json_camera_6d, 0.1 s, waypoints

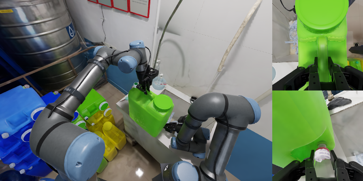R 229 291 941, -79 0 61, 60 -20 77, 36. L 72 8 749, 23 77 59, -69 56 -46, 23. Camera 939, 1 -67 -75
{"right": {"position": [0.229, 0.291, 0.941], "rotation": [-0.123, -0.980, -0.155, 0.602, -0.198, 0.773], "gripper": 0.036}, "left": {"position": [0.072, 0.008, 0.749], "rotation": [0.689, 0.303, -0.659, -0.689, 0.557, -0.463], "gripper": 0.023}}

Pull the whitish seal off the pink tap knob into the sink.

{"right": {"position": [0.240, 0.299, 0.933], "rotation": [-0.122, -0.981, -0.152, 0.600, -0.195, 0.776], "gripper": 0.000}, "left": {"position": [0.071, 0.008, 0.749], "rotation": [0.690, 0.311, -0.654, -0.690, 0.556, -0.463], "gripper": 0.000}}
